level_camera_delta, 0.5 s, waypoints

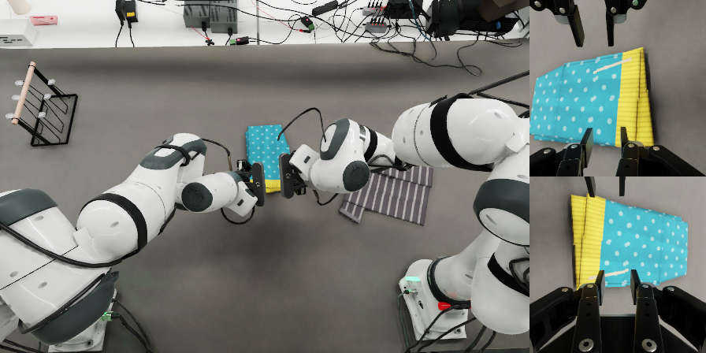R 82 938 416, -35 85 40, -9 -45 89, 32. L -32 959 401, 34 82 47, 10 46 -88, 32. Camera 1043, 1 92 39, 100 -1 0

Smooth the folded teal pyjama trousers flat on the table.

R509472492492501494499 L495487492495500503499
